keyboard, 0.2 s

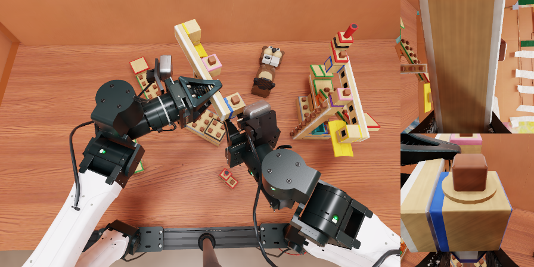R 66 438 195, -41 25 88, 91 2 41, 25. L 27 399 236, 90 2 43, 4 -100 -3, 31. Camera 796, 0 94 34, 100 0 0

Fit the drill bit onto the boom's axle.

R> f1 w1 i2 x25 L> a1 r2 x31
